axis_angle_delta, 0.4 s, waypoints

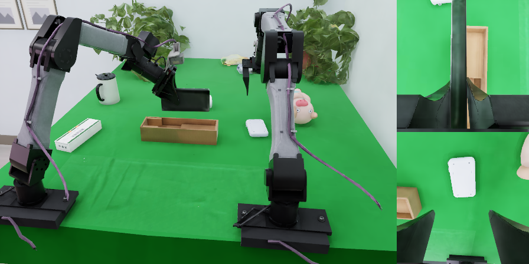R 476 -269 151, 25 4 -97, 5 -100 -3, 86. L 408 7 138, 6 -83 -55, -100 -5 -2, 18. Camera -600 -190 584, 87 11 -49, 12 -99 -1

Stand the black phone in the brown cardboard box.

right position: -0.5 0.1 -5.8; rotation: -0.33 0.75 0.57 8.9; gripper: 8.7
left position: -0.4 -0.8 -1.3; rotation: -0.38 0.55 -0.74 3.3; gripper: 0.0
